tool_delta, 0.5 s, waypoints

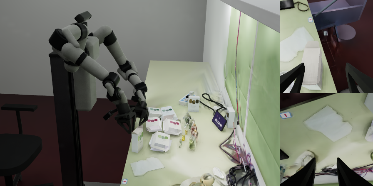R -42 669 1335, 31 94 -12, 37 0 93, 32. L -32 720 1517, -33 47 -82, -93 1 38, 64. Camera 857, 0 34 94, 100 0 0

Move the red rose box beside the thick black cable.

R500500500500500500499 L492476502500500499501
